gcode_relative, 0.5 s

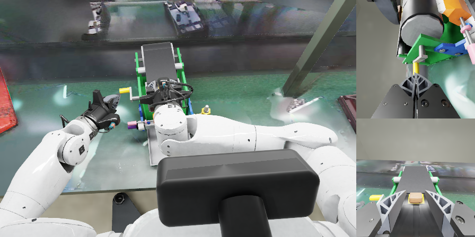R 514 71 225, 92 9 -37, 10 -100 0, 45. L 512 228 176, 85 -42 -33, -37 -3 -93, 0. Camera 11 48 872, 50 -3 -87, -5 -100 0

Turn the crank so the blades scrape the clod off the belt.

T1 G91 G1 X-13.0 Y-1.0 Z5.7 A0.0 B0.0 C0.0 S48.7
